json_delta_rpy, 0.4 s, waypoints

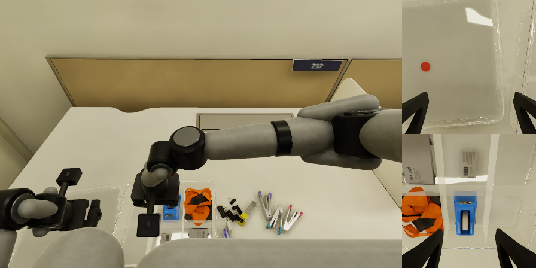R 304 166 161, 0 2 -100, -2 100 2, 55. L 287 383 118, 35 4 -94, 7 -100 -1, 89. Base. Camera 65 60 653, 71 0 -70, 0 -100 0

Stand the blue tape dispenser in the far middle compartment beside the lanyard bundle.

{"right": {"position": {"x": 2.1, "y": -2.9, "z": -1.9}, "rotation": {"roll": -0.5, "pitch": -0.2, "yaw": -0.3}, "grip": 0.62}, "left": {"position": {"x": 0.1, "y": 0.1, "z": 0.0}, "rotation": {"roll": 0.1, "pitch": 0.0, "yaw": 0.0}}}
